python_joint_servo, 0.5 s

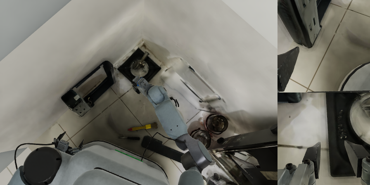R joints -35 81 -32 62 8 -33 -25, 441 129 60, 20 50 -84, 93 -36 0, 36. L joints 163 -71 -39 -125 -19 -19 -4, 34 297 266, 70 0 -71, 0 -100 0, 101. Camera 202 10 1358, 15 6 -99, 37 -93 0
right.servo_j([-0.614, 1.411, -0.556, 1.084, 0.148, -0.577, -0.428])
right.gripper.move(0.036)
left.servo_j([2.837, -1.243, -0.680, -2.188, -0.332, -0.336, -0.075])
left.gripper.move(0.101)

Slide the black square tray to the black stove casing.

right.servo_j([-0.617, 1.441, -0.565, 0.980, 0.141, -0.501, -0.422])
right.gripper.move(0.038)
